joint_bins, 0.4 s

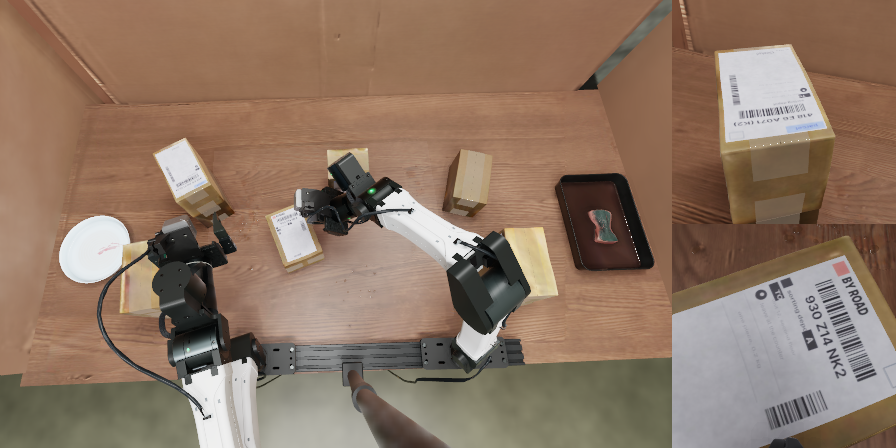R joints 37 110 79 -32 -36 -45, 309 101 126, 0 69 -72, 100 0 -1, 0. L joints 15 29 32 -19 -2 -1, 257 324 271, 92 27 -27, 28 -96 0, 94. Camera 34 43 908, 32 0 -95, -3 -100 -1

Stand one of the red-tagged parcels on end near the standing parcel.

129 129 128 129 129 130 0 128 128 128 128 128 128 255
